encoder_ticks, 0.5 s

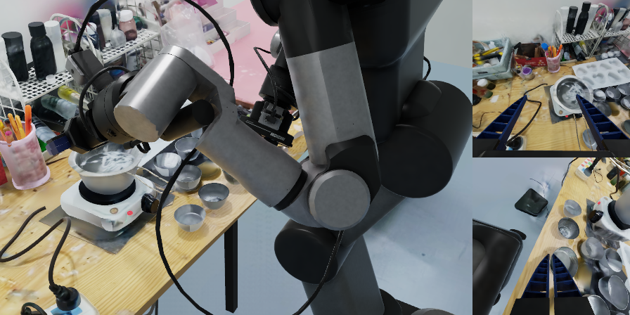R joints -33 -46 81 -116 -26 30 -113, 169 45 28, 6 70 -71, 92 23 31, 6. L joints 17 15 36 -143 -125 -78 -64, 334 321 228, 78 -20 -60, -25 -97 -1, 102. Camera -274 895 746, 39 -72 -58, -88 -48 0
1672,1519,2975,724,1754,2390,759,6,2237,2216,2453,424,622,1157,1316,102

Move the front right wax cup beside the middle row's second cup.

1680,1530,2978,740,1762,2383,756,24,2237,2216,2453,424,622,1157,1316,102
